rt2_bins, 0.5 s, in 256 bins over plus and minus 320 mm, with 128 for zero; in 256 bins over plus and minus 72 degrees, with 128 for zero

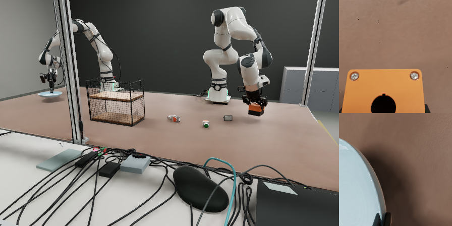R 318 -894 57, 51 40 -76, -56 -51 -65, 6. L 351 820 84, -53 21 -82, 36 93 1, 74. Camera 1808 819 468, -89 -35 -29, -36 93 0

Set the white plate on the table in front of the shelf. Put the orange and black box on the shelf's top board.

0 128 128 127 128 129 128 255 128 128 128 128 128 127 158
